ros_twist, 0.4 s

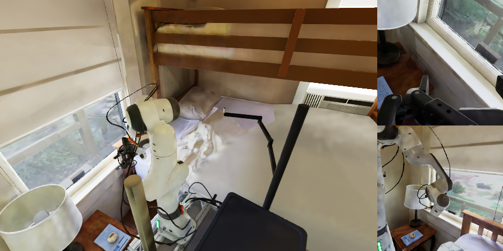R 463 -6 456, 50 70 -51, 86 -46 21, 88. Camera -412 395 1276, 49 -69 -53, -82 -58 0

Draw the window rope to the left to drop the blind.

twist: {linear: {x: 0.088, y: -0.146, z: 0.201}, angular: {x: 0.22, y: -0.14, z: -0.37}}
gripper: {position: 0.087}
